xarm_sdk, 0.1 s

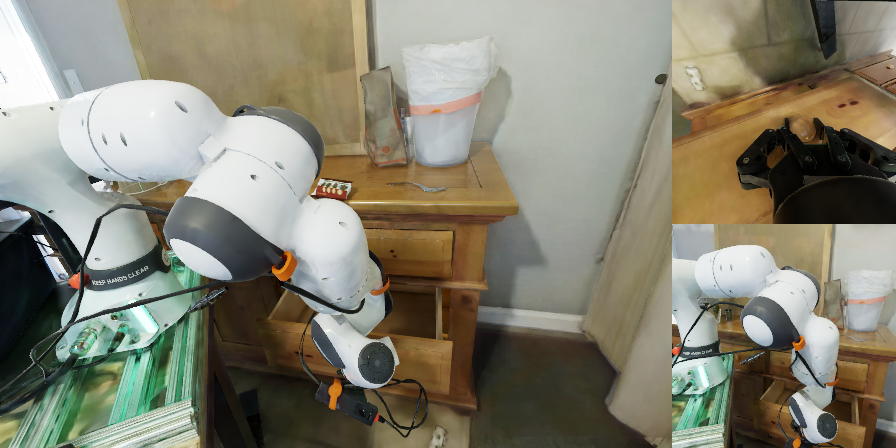R 362 -2 -401, -1 65 -76, -73 51 45, 47. Camera 224 -584 354, 24 85 -47, 94 -32 -11
arm.set_servo_cartesian([362.4, -1.6, -400.8, 149.5, 28.1, -140.3])
arm.set_gripper_position(453)

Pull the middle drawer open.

arm.set_servo_cartesian([339.3, -38.1, -398.8, 149.3, 27.8, -139.5])
arm.set_gripper_position(64)
